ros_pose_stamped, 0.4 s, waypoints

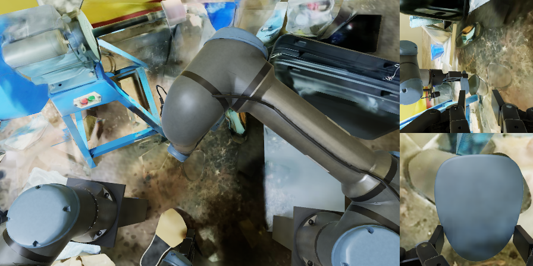R 392 139 57, -3 7 -100, 90 43 0, 78. L -47 42 265, 88 -7 -48, -48 -8 -87, 32. Camera 60 -23 1217, 24 8 -97, 13 -99 -5
right_pose: {position: {x: 0.3920, y: 0.1387, z: 0.0570}, orientation: {x: -0.534, y: -0.844, z: -0.019, w: 0.031}}
right_gripper: {position: 0.0775}
left_pose: {position: {x: -0.0468, y: 0.0425, z: 0.2652}, orientation: {x: -0.621, y: 0.594, z: -0.396, w: 0.324}}
left_gripper: {position: 0.0317}

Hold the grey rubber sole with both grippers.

right_pose: {position: {x: 0.4041, y: 0.1426, z: 0.0211}, orientation: {x: -0.542, y: -0.839, z: -0.020, w: 0.027}}
right_gripper: {position: 0.0379}
left_pose: {position: {x: -0.0469, y: 0.0425, z: 0.2649}, orientation: {x: -0.621, y: 0.594, z: -0.396, w: 0.324}}
left_gripper: {position: 0.0324}
